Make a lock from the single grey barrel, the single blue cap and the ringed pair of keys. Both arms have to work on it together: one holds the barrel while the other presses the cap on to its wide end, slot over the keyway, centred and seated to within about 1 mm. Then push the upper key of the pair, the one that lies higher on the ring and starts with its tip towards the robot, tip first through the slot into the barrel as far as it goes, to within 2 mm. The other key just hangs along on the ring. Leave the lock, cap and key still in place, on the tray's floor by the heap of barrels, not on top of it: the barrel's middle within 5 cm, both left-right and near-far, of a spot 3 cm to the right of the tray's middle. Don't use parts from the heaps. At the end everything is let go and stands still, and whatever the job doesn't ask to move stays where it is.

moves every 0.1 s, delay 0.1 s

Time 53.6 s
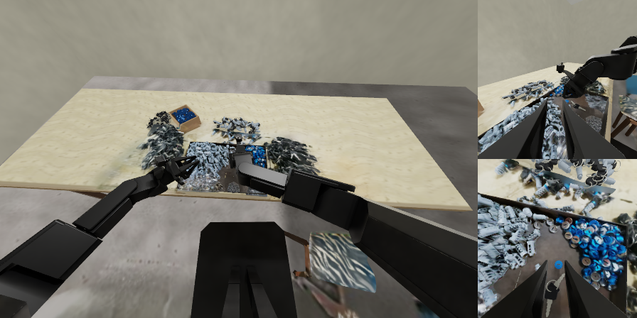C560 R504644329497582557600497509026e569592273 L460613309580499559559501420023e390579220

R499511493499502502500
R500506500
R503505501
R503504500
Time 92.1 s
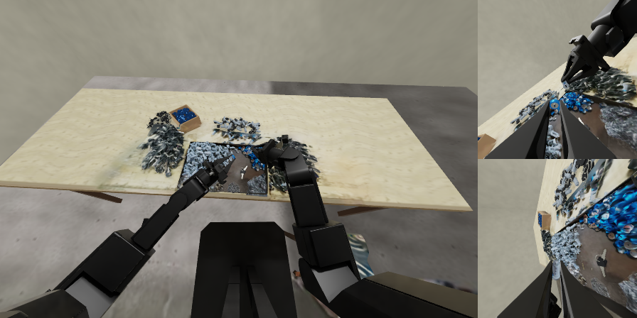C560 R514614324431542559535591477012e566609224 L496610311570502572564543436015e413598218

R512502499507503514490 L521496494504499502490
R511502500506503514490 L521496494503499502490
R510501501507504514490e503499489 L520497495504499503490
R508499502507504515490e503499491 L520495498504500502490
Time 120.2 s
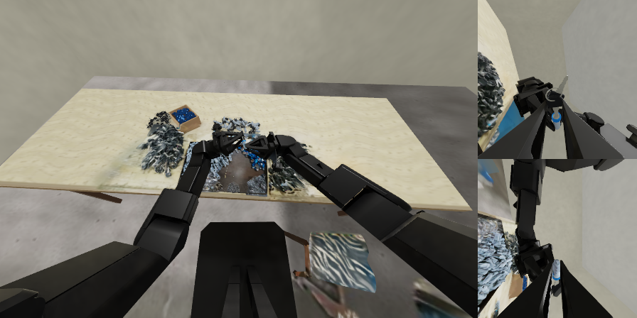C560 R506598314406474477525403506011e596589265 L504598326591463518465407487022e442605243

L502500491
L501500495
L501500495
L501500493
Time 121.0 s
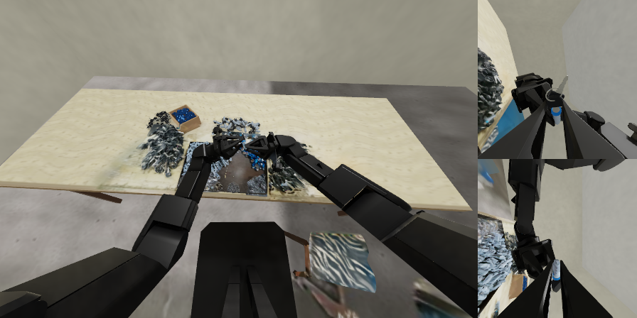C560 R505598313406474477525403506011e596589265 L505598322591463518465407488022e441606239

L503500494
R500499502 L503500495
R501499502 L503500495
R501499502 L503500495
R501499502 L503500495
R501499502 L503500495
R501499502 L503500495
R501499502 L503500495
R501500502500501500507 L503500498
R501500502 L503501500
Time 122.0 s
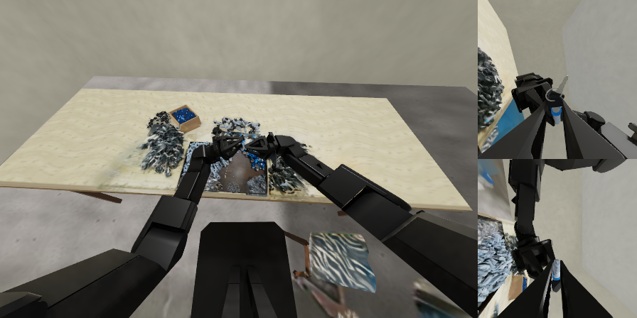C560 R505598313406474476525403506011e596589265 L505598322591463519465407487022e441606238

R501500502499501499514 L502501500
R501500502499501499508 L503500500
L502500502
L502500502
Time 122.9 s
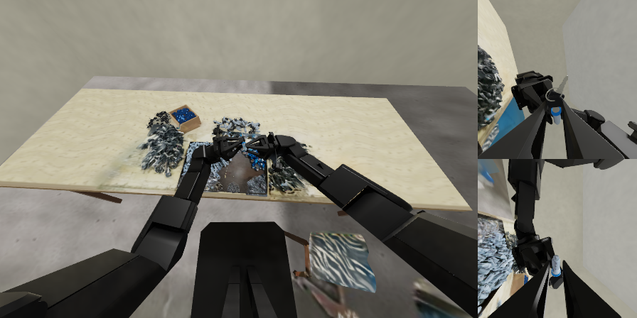C560 R506598314406475478525403506022e596588265 L505599321592464517465407488022e441606238

R499499501500500500507
R499499500
R499499500
hold
R510502502
R520505504
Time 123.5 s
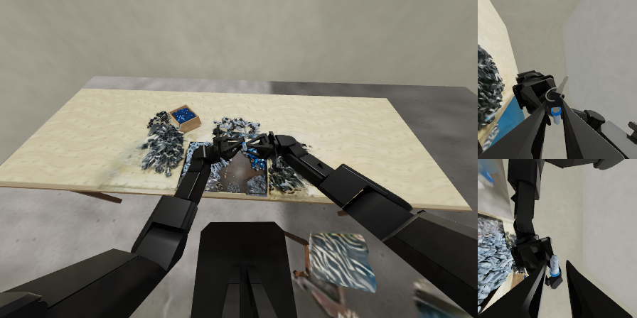C560 R506598313406475477525403506031e597588265 L505599321592464517465407488022e441606238

R528506507499503500500
R531506507499505499500e520487499
R533500500499510500500e530487487 L499505501500501508490
R534500493499513497500 L498512501500502515490
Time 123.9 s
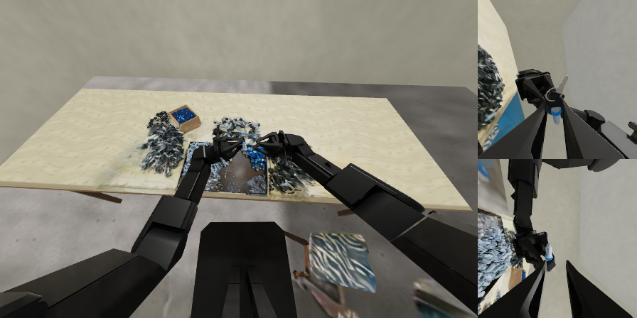C560 R518598318404474485525403503031e604585262 L506601321593467517469406489022e439605239

R533493485499515500500 L493511501501502519490
R531492481499515501500 L492508502502501519490e470490508
R531489481499515501500 L494504501503502518490e473489509
R532487483500516501500 L496507499502504520490
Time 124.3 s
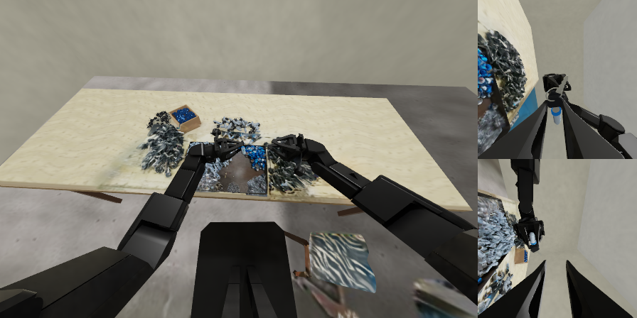C560 R530595316403475506525403498031e616581252 L504608322598491516492401492022e433603240

R532488483500515501500 L496505501502503518490
R530490483499515500500 L496505501503503518490
R517495486499508500500 L496506501503502518490
R503499488 L496506500502502518490
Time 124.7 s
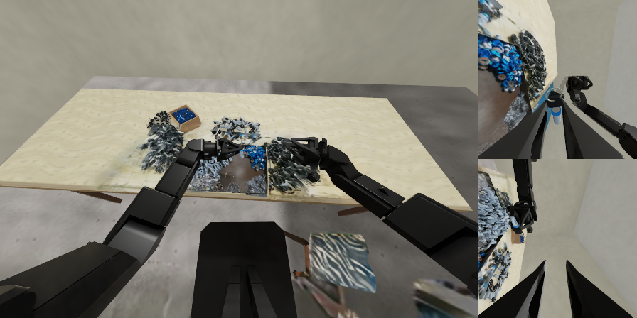C560 R543591313407475528524403492031e625577240 L503615322597519512520402494022e426600244

R496501495 L496505500502503518490
R496501495 L496505501503503518490
R496502495 L496505502502503518490
R496501495 L497506501502503518490
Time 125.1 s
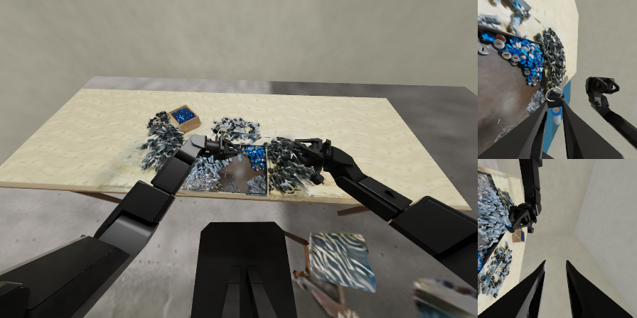C560 R542591319408475530523403491031e623576243 L499623330587548507548413494022e418597259

R497502496 L497506501502503518490
R498502497 L497506500501503517490
L497507500502503518490e502493514
L497507501502503518490e503493516
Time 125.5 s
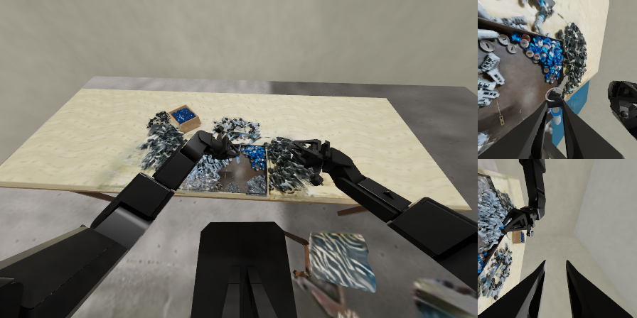C560 R541591318408474530524403492031e623576243 L497628330573568505568427493022e417594264

L501506500501503516490
L501507501501504518490
L502508501500504517490
L504510501501504517490
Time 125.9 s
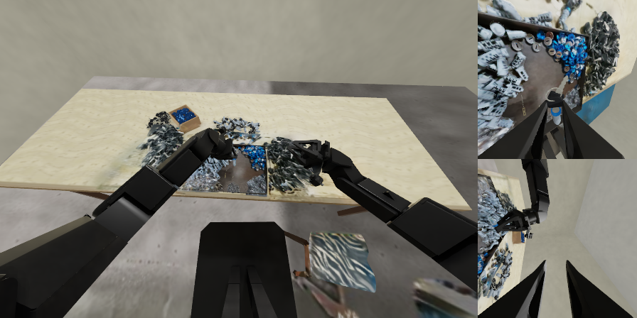C560 R541591318408474530524403492031e623577243 L494634330552585503585448491022e418591271

L502514500500503518490
L501516499499502518490
L502517500499502518490
L503517500499502518490e519485527
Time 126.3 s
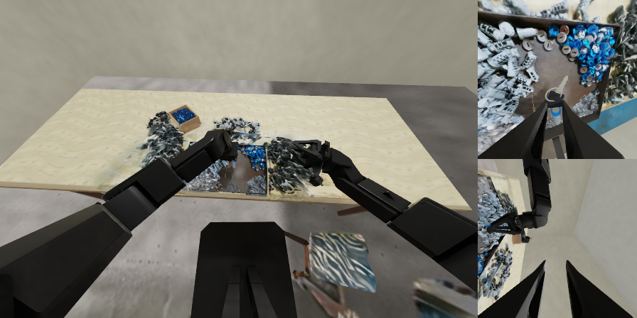C560 R541591318408474530524403492031e623577243 L493641330525597502596476488022e424587280

L503516500499502517490e520484527
L501513502500503515490
L501511501500502512490
L502511499499501507490
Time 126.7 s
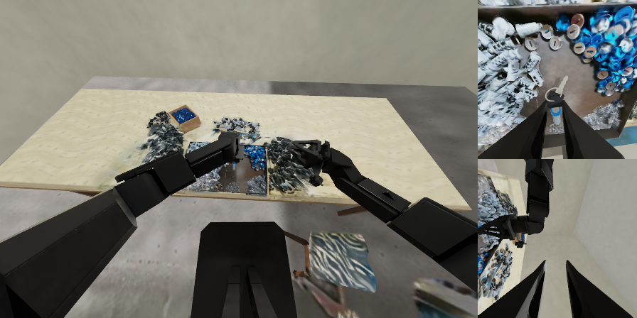C560 R541591318408474530524403492031e623577243 L493646330506600501599495486022e430583287

L501508501500501503490
L500506502e504493508
L501506501e503492508
L499505502
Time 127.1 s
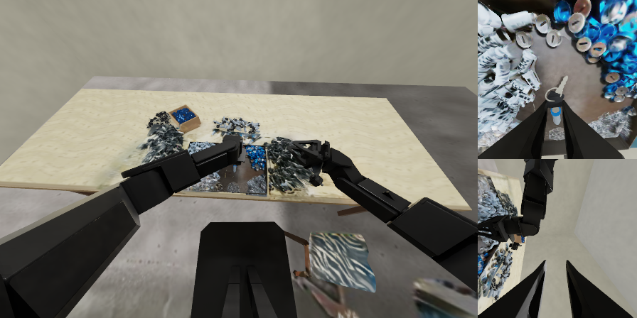C560 R541591318408474530524403492031e623577243 L494650330502600500599498485022e433582289

L498505503
L499503500
hold
L502500498
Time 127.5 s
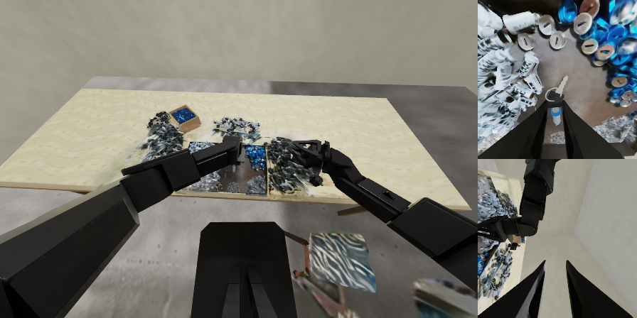C560 R541591318408474530524403492031e623577243 L493651331500600500599500485022e434581290

L502500499
L502500499
L502500499
L502500499
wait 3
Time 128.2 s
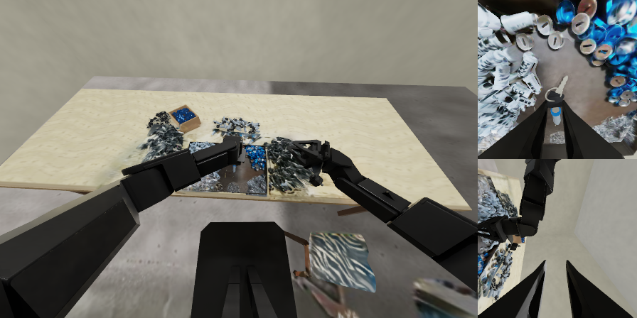C560 R541591318408474530524403492031e623577243 L493651331500600500599500485022e434581290

hold
L500499500500500500514
L500500499500500501508
L500500499500500500507
L501500500
hold
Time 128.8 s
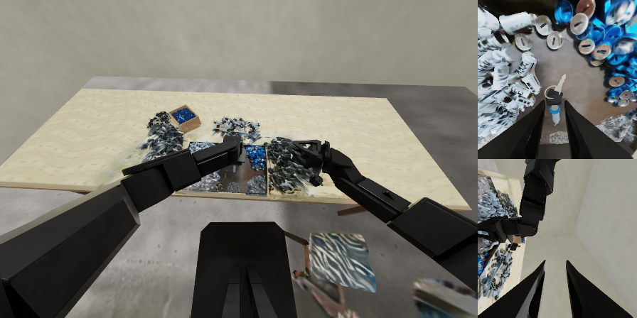C560 R541591318408474530524403492031e623577243 L493651331501600500599499485030e434581291

hold
L499500500500499501512
L499499500500499500512
L501499500500500500507
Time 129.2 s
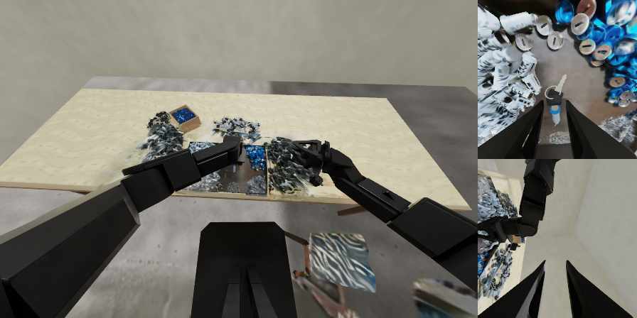C560 R541591318408474530524403492031e623577243 L493651331500600500599500485037e434581291

hold
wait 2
L500489499
L500479499
L499472501
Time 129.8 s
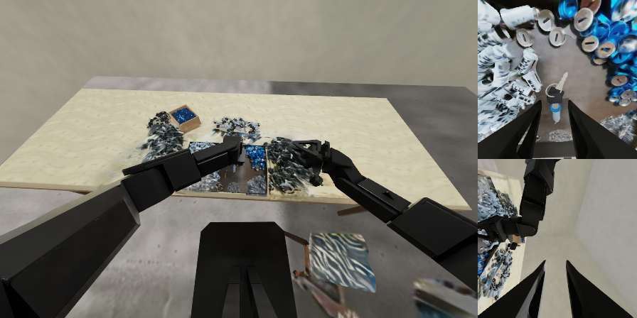C560 R541591318408474530524403492031e623577243 L494649329500600498599499487041e433580291

L494470505503503499500
L483474503508507498500e470480506
L478477499512511497500e459481499
L471477493512513497500
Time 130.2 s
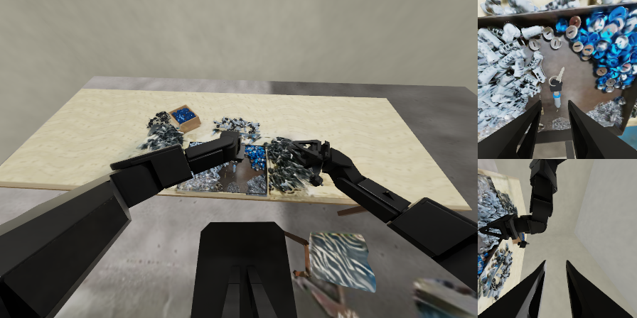C560 R541591318408474530524403492031e623577243 L491642330503600505598498481041e427577292

L473478492512513495500
L474481489511513495500
L472484487510512496500
L482490488505507497500
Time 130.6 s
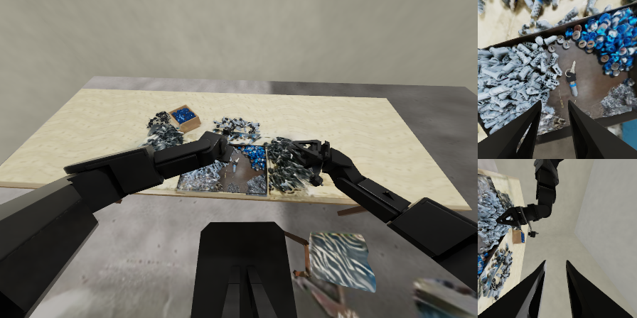C560 R541591318408474530524403492031e623577243 L479633328511597522592498461041e409571287

L484489491506506497500
L488488494507507496500
L481489490506506497500
L485493494504503499500
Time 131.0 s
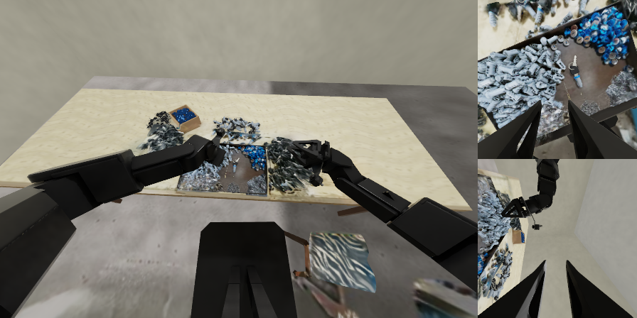C560 R543591311407474528524403492031e627576238 L475629318516594529590498456041e403567271

L490493494503503499500
L493493495503504498500
L489493494503504498500
L487495495503502499500
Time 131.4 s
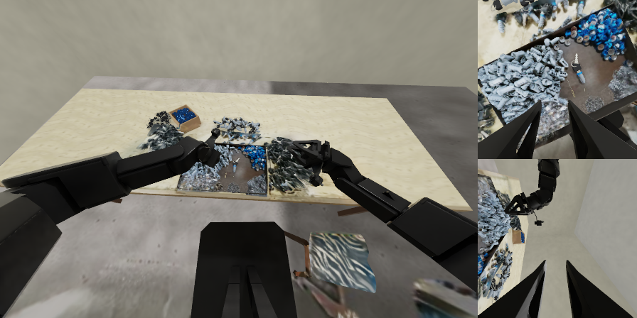C560 R543591311407474528524403492031e627576238 L473627318519593532587499451041e398565268

L491495494503502499500
L494495494502503499500
L492494495502503499500
L492495497502502499500
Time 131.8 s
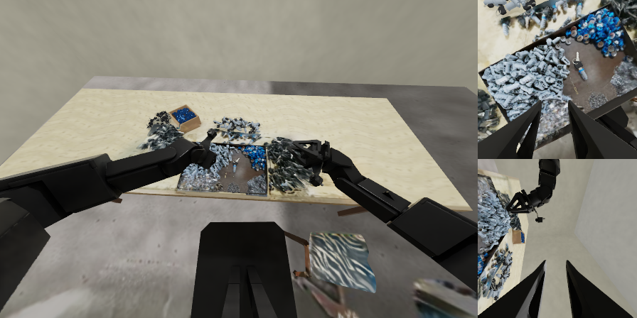C560 R543591311407474528524403492031e627576238 L470626317522591535585500447041e394563266

L494496496
L497498496
L499498496
L498498497
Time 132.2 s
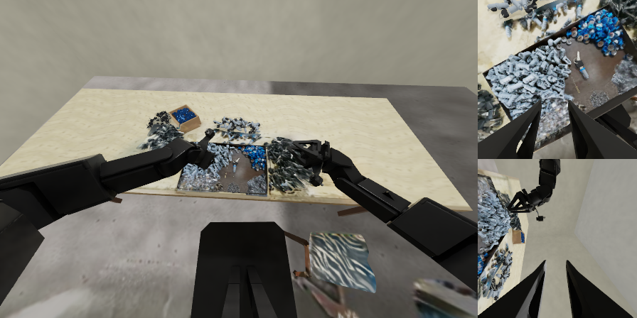C560 R543591311407474528524403492031e627576238 L469626317522591536585500447041e393562265

L498498497
L498498497
L498499498
hold
hold
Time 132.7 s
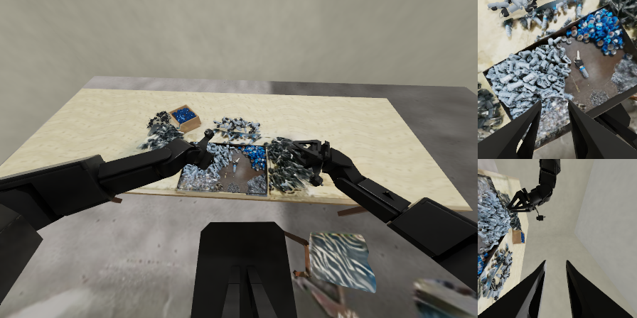C560 R543591311407474528524403492031e627576238 L468626316522591536585500447041e392562264

hold
hold
hold
hold
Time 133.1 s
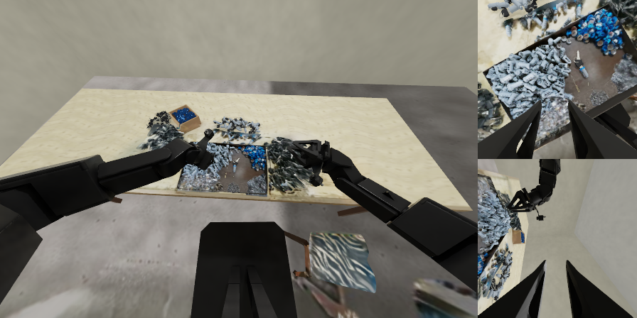C560 R543591311407474528524403492031e627576238 L468625316522591536585500447041e392562264

hold
hold
hold
hold
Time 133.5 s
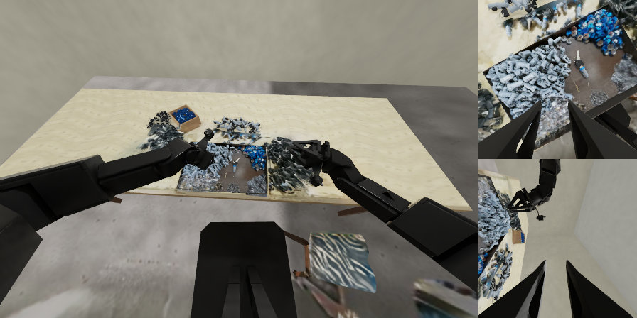C560 R543591311407474528524403492031e627576238 L468625316522591536585500447041e392562264

hold
hold
hold
hold
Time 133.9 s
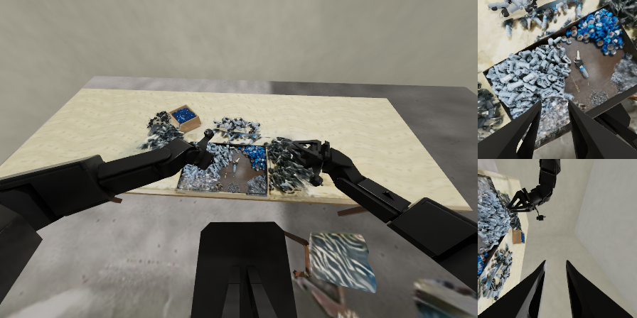C560 R543591311407474528524403492031e627576238 L468625316522591536585500447041e392562264

done
